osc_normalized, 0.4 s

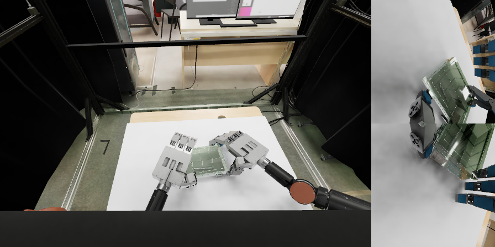R 459 -185 25, -4 5 -100, -100 -6 4, 101, tips -99 -41 148, -153 -186 136, -110 -184 140, -62 -169 138. L 413 3 66, 18 4 -98, 97 18 18, 138, tips -103 38 147, -154 200 130, -123 215 130, -92 230 129. Base. Head 0 50. Camera 129 -1 701, 64 1 -77, 0 -100 -1

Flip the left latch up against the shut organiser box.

[0.000, 0.000, 0.000, 0.000, 0.000, 0.000, -0.34, 0.000, 0.000, 0.000, 0.000, 0.000, 0.000, 0.000, 0.000, 0.000, 0.000, 0.000, 0.000, -0.025, 0.026, 0.005, 0.000, 0.000, 0.000, -0.91, 0.000, 0.000, 0.000, 0.000, 0.000, 0.000, 0.000, 0.000, 0.000, 0.000, 0.000, 0.000, 0.000, 0.000, 0.000, 0.000, 0.000]
